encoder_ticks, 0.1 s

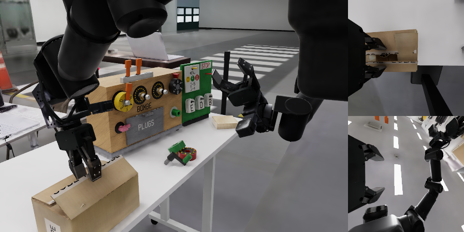R joints -8 -23 85 -91 97 71 -54, 225 40 359, 42 46 78, -89 1 46, 79. L joints -76 56 -108 -72 12 17 -72, 400 405 131, -31 -1 -95, -95 -3 31, 48. Camera -128 780 500, 55 -76 -33, -81 -58 0
1952,1792,3017,1018,3149,2853,1433,79,1184,2680,817,1227,2180,2247,1233,48

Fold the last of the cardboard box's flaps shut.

1952,1792,3017,1018,3149,2853,1433,80,1195,2741,825,1123,2164,2289,1347,48
